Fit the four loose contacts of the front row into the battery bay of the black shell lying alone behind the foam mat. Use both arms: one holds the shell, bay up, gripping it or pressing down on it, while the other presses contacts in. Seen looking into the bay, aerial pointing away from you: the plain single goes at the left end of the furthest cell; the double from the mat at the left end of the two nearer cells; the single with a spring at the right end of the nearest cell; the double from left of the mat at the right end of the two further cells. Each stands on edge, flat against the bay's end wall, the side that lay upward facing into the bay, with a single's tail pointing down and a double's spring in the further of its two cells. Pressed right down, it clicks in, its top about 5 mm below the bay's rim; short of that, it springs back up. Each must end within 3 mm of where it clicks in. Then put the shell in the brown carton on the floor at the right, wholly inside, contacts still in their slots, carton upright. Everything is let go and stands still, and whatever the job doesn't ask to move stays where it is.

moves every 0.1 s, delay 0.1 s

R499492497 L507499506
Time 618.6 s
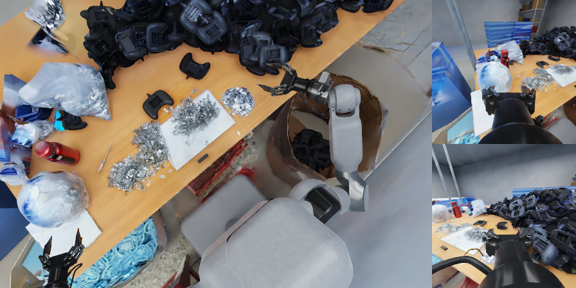C579 R538750364413528541544504590088e618768252 L375751227479559578596498527089e453708101

R497483494 L513499513
R488483478500497497500 L526498525499499500500
R479489464500495493500e523482491 L534498533499498499500e492487502
R473501453499491490460e530474488 L544497543499498499466e483482506
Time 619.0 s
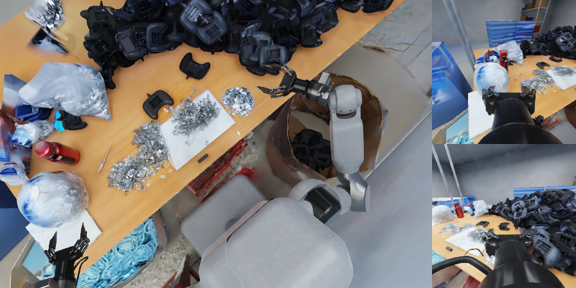C579 R534745359413531539542503591088e621766252 L381751233476559577595498531089e452708102

R471514447499489487460 L545502544497496499466
R469521448498488488460 L549503548497497499476
R468524449498488489471e527469500 L548503549498497499493
R470528452498488490483e526467504 L546504549498496499500
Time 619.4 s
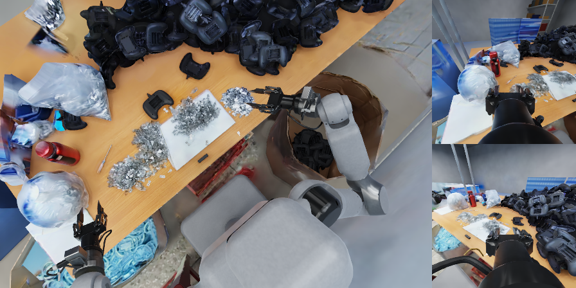C579 R523751338415545525528500596040e630756249 L397751251471562573592497539056e439703109

R470532450497487490493 L545506549498496500500
R469533454497488491500 L544508549498496500500
R468534457498489493500e512478522 L544511549498496499500
R470535463498491495500e511478524 L541514549498496499500
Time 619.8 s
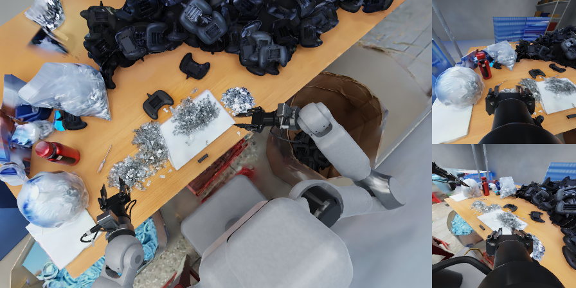C579 R510764320418557510512500599028e638747254 L413752272464563569588497548056e415696135

R472538465497492495500 L539515549498496500500e462494608
R475533475498495498500 L534516550498495500500e476501609
R478527484 L534517552498495499500
R485521492e501489521 L530518553499495500500
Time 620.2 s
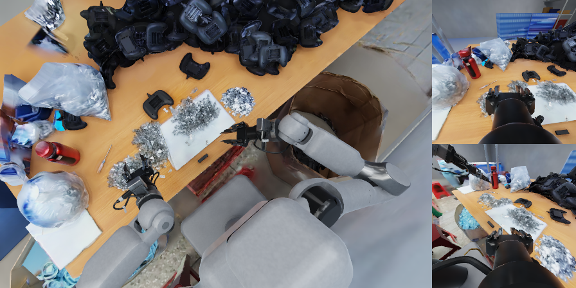C579 R500777308421561502503502600028e639743262 L426757289459564565584498555056e400692173

R489515496e504483525 L527520553499494500500
R497510498 L523525552499494500500e522497582
R499504498 L520526553500495500500e528494574
Re503487513 L510527549499496501500
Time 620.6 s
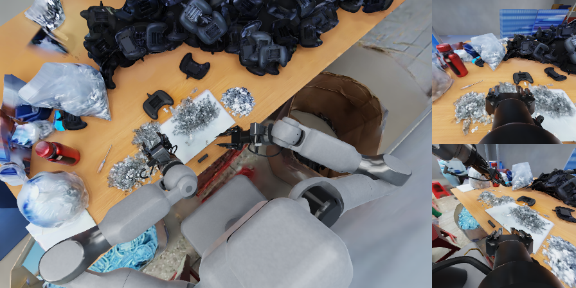C579 R496783306421561501503502600028e640739268 L438766310455566560579498562056e405693211

Re504482516 L505529545499496501500
R502503499 L499530535e520508533
L497528528e515504523
Re502486512 L490519517
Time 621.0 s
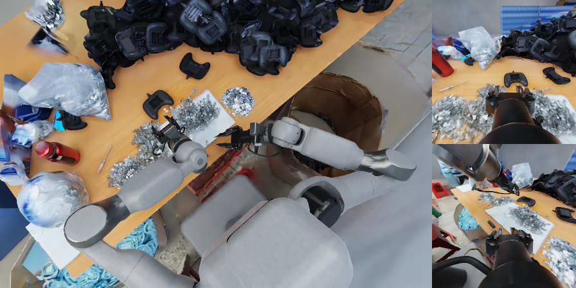C579 R495783306421561501503502600028e641734272 L443778330452565558576499565056e415696232

Re503481515 L491515511
R501502500 L496509505
L499504501
hold
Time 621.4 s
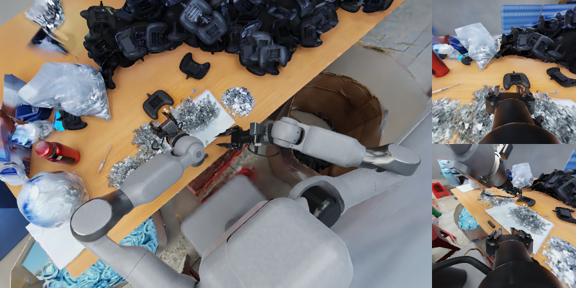C579 R495783306421561501503502600028e642729275 L440783334451565558575499566056e417698234

hold
R499502500500499499500
R496503499
R495503499
R495504499e499484518
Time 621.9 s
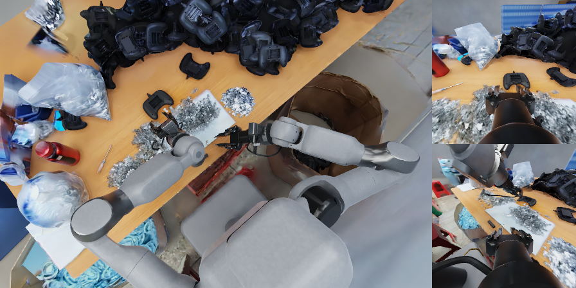C579 R494784306421561501502502600028e642728277 L440783334451565558576499565056e417698234

R495504499e498479522
R497507498
R496507498
R495505500500499500500
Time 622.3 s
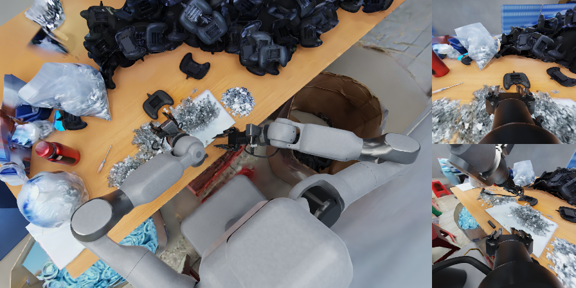C579 R493786305421562500502502600028e641724283 L440783334451565558576499565056e417698234

R495505500e495488517
R496505500e495486518
R497506500
R497504500
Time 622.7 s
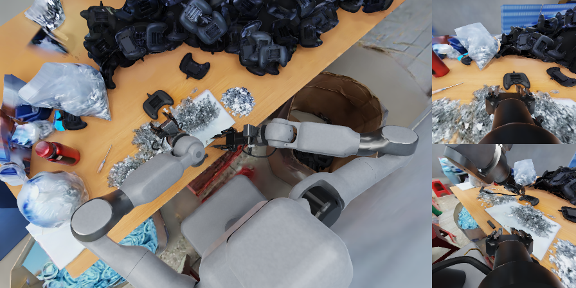C579 R491788305421562500501502600028e639721289 L440783334451565558576499565056e417698234

R497503501
R498502501e497494508
R498502501e497492509
R498503500
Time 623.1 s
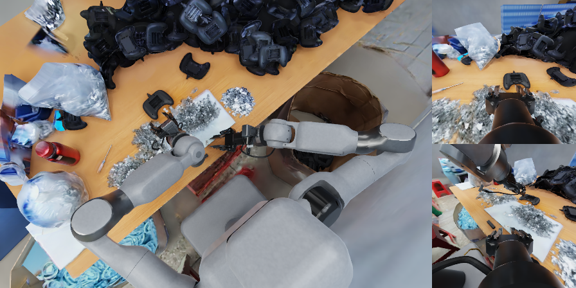C579 R490789305421561500501502600028e638721291 L440783334451565558576499565056e417698234

R498503500
R500500500
R500500500
hold
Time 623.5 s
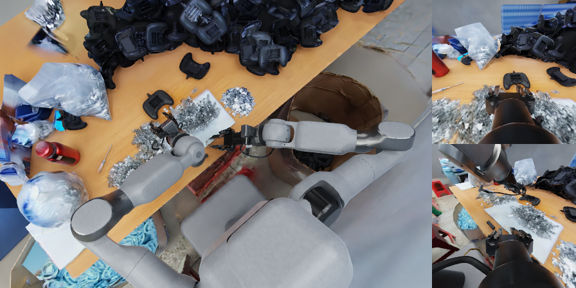C579 R489790305421561500501502600028e637720292 L440783334451565558576499565056e417698234

hold
hold
hold
R499501500 L498506502
R498502500 L496512505
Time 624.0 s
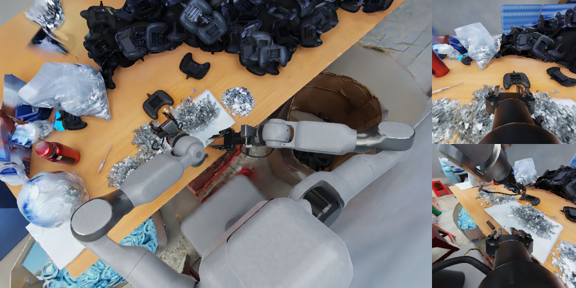C579 R489790305421562500501502600028e637720292 L440783334451565558576499565056e418698235

R499502500 L492519507500497500500
Re499493505 L490522508500495500500
R501501500500500500495e499491506 L492517508500497500500e507505509
R501502500500499500495 L493511506e505499506
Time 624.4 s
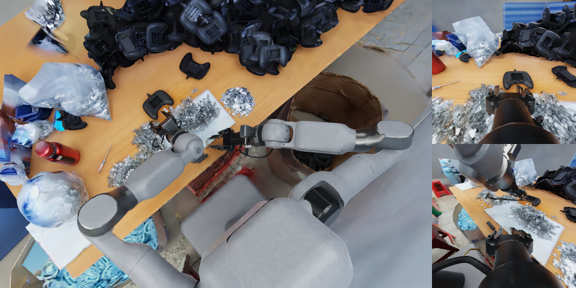C579 R488790305421561500501502600028e637720293 L438790337449565556574499567056e419702237

R501501500500500500494 L494503504500499500495
R501501500500500500494 L496500501501499500495
R501501500500500500494 L499499500501500500494
R501501499499500500495 L500499500500500500494
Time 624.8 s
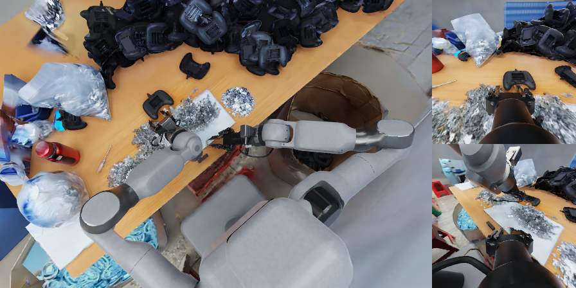C579 R488790306421561500501502600020e637719293 L436793339449565556573499568052e420702238

L500499500500500500494
L499499500500500500494
L499499499500499500494
R501501500500500499507 L500499499500499500494
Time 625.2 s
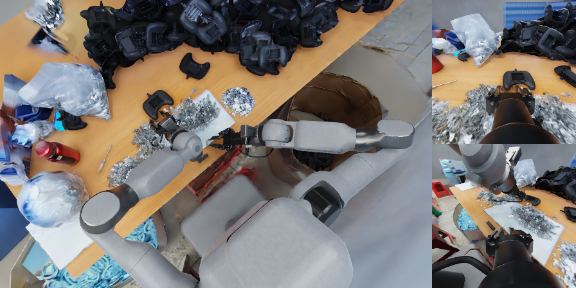C579 R488790305420561500501502600019e637719293 L436793339449565556573499568044e421702238

L500499500500500500494
L499499500500500500494
L499499500500500500494
L499499500500500500494
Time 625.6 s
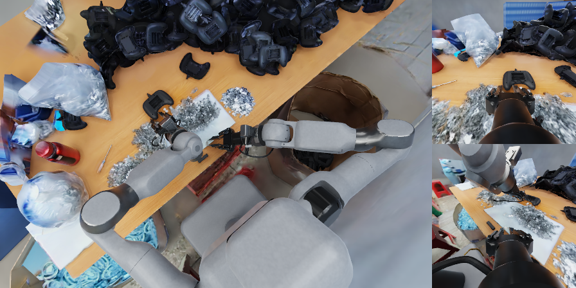C579 R488790305421561499501502600019e637719293 L436793339449565556573499568037e421702238

L499499500500500500494
L499499500500499500494
L499499500500499500494
L499499500500500500494
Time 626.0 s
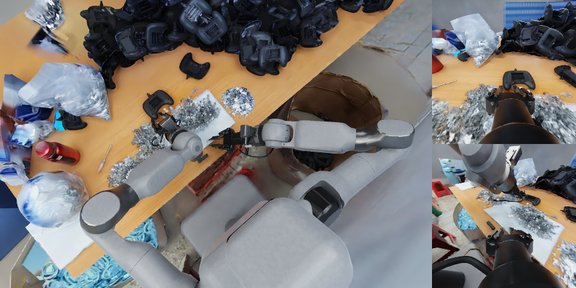C579 R488790305421561500501502600019e637719293 L436793339449565556573499568031e421702238

L500499499500500500495
L500499499500500500507
hold
hold
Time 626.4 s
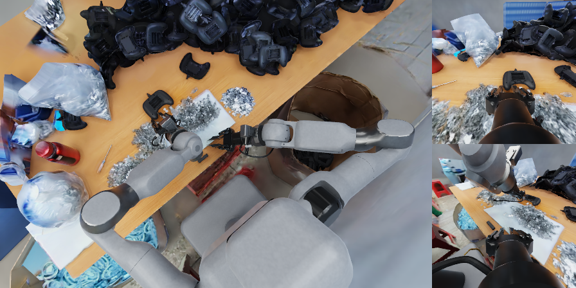C579 R488790305421561500501502600019e637719293 L436793339449565556573499568031e421702238

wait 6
R499491501502499501500 L496498502500502500490
R497483502503498501500 L492495504500504500490
R494479503511491501500 L486495506500509500490
R492479504519484501500 L484497508500514500490
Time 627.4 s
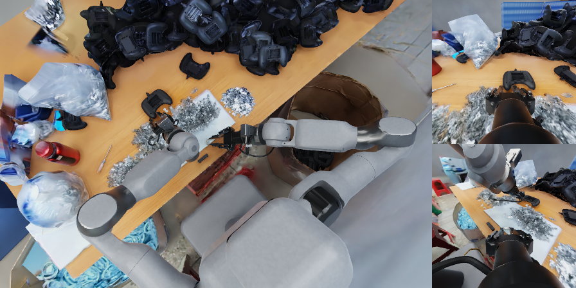C579 R488787306421562500498497600019e636716295 L434791340452565559577499564031e418701235

R491481506523481501500 L480499506500515500490
R491485505525479501500 L481499507500516500490
R492487505526479500500 L483501506500513500490
R492488507526480500500 L483501505500510501490
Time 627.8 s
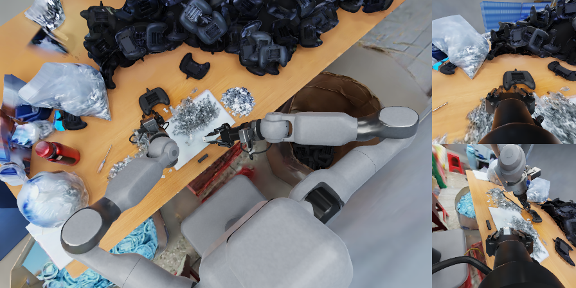C579 R487782307422562498469464588019e634709301 L428791343468566568590498544031e412697226

R491489506525479501500 L487503504500507501490
R491490506525479501500 L488505503501504501490
R491491507525479501500 L494504502
R490491506525479502500 L497503500
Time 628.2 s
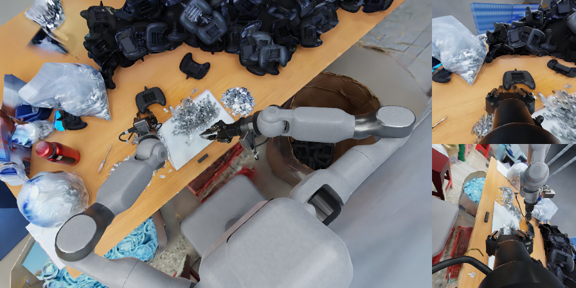C579 R485781310423564498446436554019e632712302 L424792345474565571594499535031e410696222

R491492507525479502500
R491492506525479501500
R491492507525479501500
R490492507524479501500
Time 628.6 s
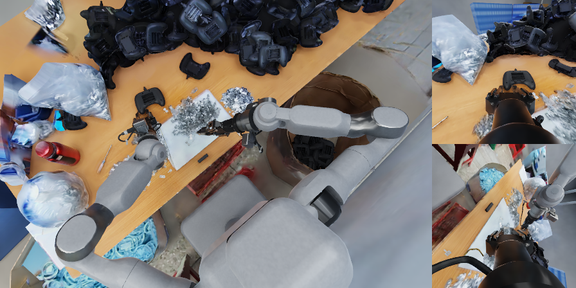C579 R483780313423564497436424513019e630717303 L423792345473565571593499536031e410696222

R491494508525479501500
R490494508525479502500
R490494507524479502500
R490493507524479502500
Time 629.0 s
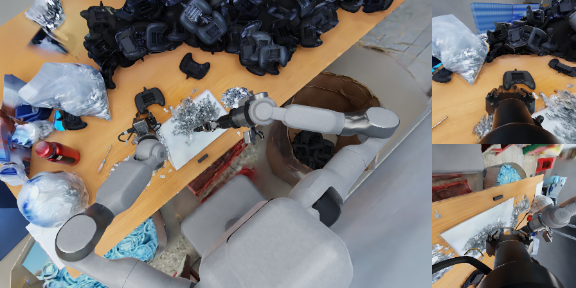C579 R480778318424564496443430458019e626724305 L423793345473565571593499536031e410696222

R490493508525479502500
R489494508525479502500
R489495508524479501500e487499512
R489495509524479501500e488492515
